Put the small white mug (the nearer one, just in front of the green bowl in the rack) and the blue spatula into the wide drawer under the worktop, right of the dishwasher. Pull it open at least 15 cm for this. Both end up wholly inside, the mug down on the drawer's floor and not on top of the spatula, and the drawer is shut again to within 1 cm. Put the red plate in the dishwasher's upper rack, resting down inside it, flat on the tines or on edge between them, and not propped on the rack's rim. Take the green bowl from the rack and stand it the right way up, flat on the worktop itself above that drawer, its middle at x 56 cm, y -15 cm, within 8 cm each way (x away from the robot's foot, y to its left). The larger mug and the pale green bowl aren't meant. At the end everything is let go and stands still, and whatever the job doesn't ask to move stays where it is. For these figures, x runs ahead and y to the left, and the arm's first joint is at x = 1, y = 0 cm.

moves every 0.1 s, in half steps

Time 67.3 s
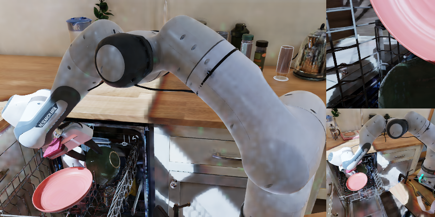C528 R438655448561575527421558520072e489541387

R549466478531512482492
R551478477530518480487
R548488476530522479490
R547496492518524478484
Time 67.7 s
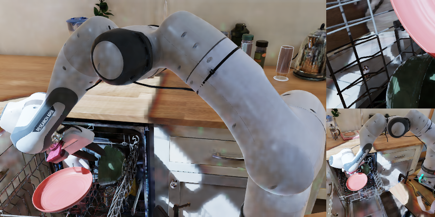C528 R446650442571564528430563535053e488539384

R546502506509528478488
R539518521497526481482
R534534532490524485486
R517536530488516490493
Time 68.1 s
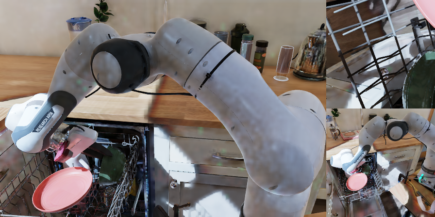C528 R453650443579558518440569541031e488543385

R512528521492510493500
R500520513498506496500
R492512506
R487508502
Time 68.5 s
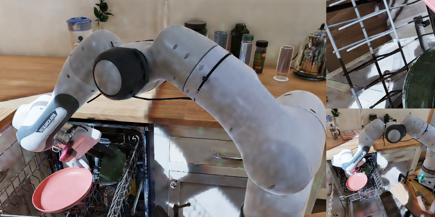C528 R456652445581557514443571541031e488547388

R487508502
R488508504
R491508504
R494506505500500500470
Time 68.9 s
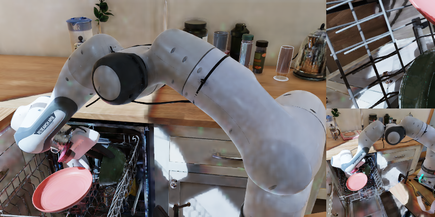C528 R455653444581557514443571542031e487550387

R498500505500500500470
R496502506501498502485
R495504509502500504487
R495504509504500503488
R495504509504500503488
R495504509
R495504509
R495504507
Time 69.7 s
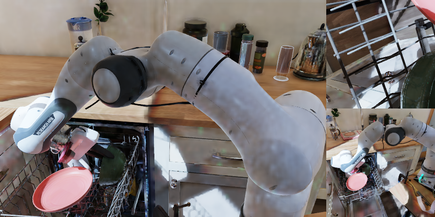C528 R455653444582555513445573541014e487551387

R495504507
R496504504
R495504503
R495504503
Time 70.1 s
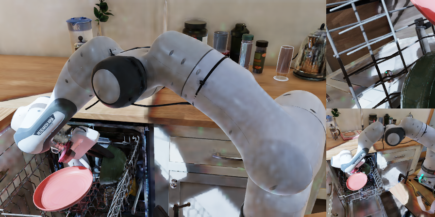C528 R455653445582555513445572541014e487551387

R494504501
R494504501
R494504501
R495486498
R497468495
R501446493499498503490
R505426493
R513400489497498504490
R517380485493498504490
R518368460493498504490
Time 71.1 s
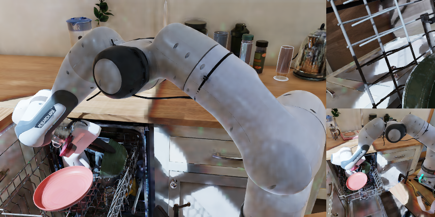C528 R457646446582556513445572542011e489544387

R517362436493496504490
R517362418492492511491
R521368407491492518491
R530376412490488543491
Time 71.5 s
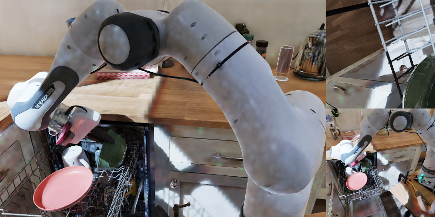C528 R457633440578561513440569540011e495528384

R537378421487484564491
R543378434487482582490
R548374438487478591489
R549368440489474595488
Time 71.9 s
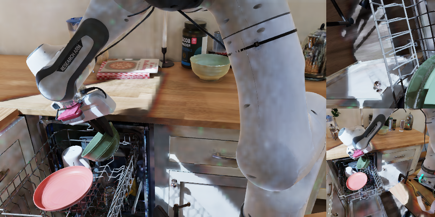C528 R457625437551585512417545534008e513504380

R573368435491472589493
R608386435493476580493
R624404439493478575493
R632426446493480563493
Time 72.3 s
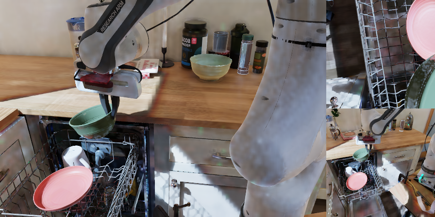C528 R462605435494599509403492524008e542485360

R627440455495482554493
R621456465497486539493
R607466469496488529493
R612476483495492516493
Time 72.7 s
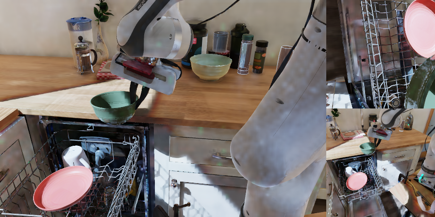C528 R477598438473596510407472522008e557482348

R620480494495496509493
R632482506495498503493
R642484512494498501493
R651482517493498499493
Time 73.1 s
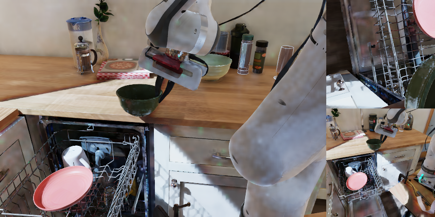C528 R499597448469594512410467527008e564483346

R652482519493496499493
R648478520495496498493
R643476523495496498493
R637476524495496498493
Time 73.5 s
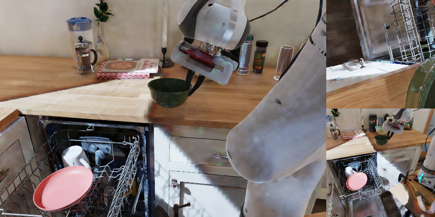C528 R524595458470594515412467533008e567483345

R633478526492494497493
R633482530492494497493
R631486535489494496493
R631490540489496496493
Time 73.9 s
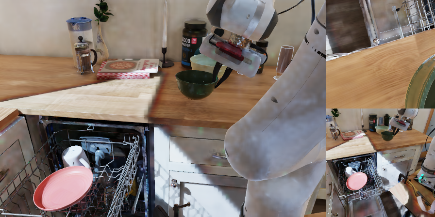C528 R548591468471594518414466537008e568483348

R629492543489496496493
R623496546488496499493
R615496548489496501493
R589512541488494504493
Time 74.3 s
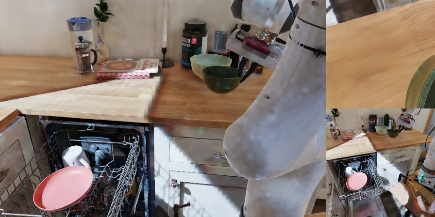C528 R572590478475595519415469542008e566484358

R566528534489492505493
R530552521489490505493
R507570510490488507493
R482562495488486508493
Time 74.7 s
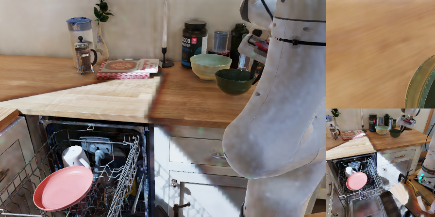C528 R584597484476595518415471544008e560486370

R471548487491486509493
R465530484494488510493
R463516483496488511493
R463508478495488513493
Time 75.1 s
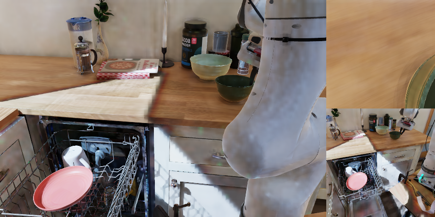C528 R584602486478596517415472544008e558488376

R461508475495488512493
R461508475495488512493
R461508475495488512493
R461508475495488512493
